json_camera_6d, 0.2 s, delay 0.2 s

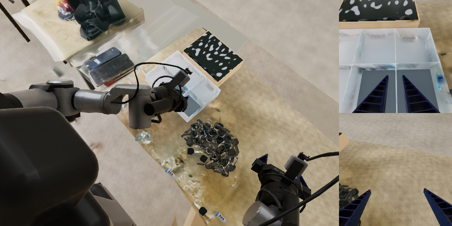R 348 159 844, 42 -41 81, 85 49 -19, 103. L 54 -68 1024, 53 -20 83, 68 68 -27, 29. Camera 958, 0 -35 -94
{"right": {"position": [0.348, 0.159, 0.844], "rotation": [0.320, -0.765, -0.559, 0.848, 0.494, -0.192], "gripper": 0.103}, "left": {"position": [0.054, -0.068, 1.024], "rotation": [0.512, -0.702, -0.496, 0.680, 0.684, -0.266], "gripper": 0.029}}

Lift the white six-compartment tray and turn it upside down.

{"right": {"position": [0.348, 0.159, 0.844], "rotation": [0.320, -0.765, -0.559, 0.848, 0.494, -0.192], "gripper": 0.103}, "left": {"position": [0.059, -0.069, 1.030], "rotation": [0.512, -0.702, -0.494, 0.679, 0.684, -0.268], "gripper": 0.030}}
